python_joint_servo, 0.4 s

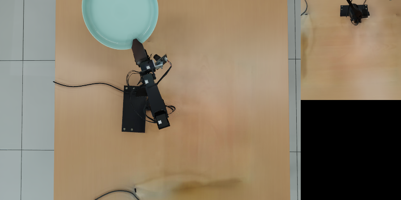R joints -20 -25 27 5 -266, 157 52 128, 90 30 -32, -29 -15 -95, 5. Camera 0 0 706, 2 3 -100, 0 -100 -3
arm.servo_j([-0.356, -0.443, 0.476, 0.092, -4.645])
arm.gripper.move(0.005)

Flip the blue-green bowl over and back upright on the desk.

arm.servo_j([-0.523, -0.488, 0.582, 0.315, -4.647])
arm.gripper.move(0.000)
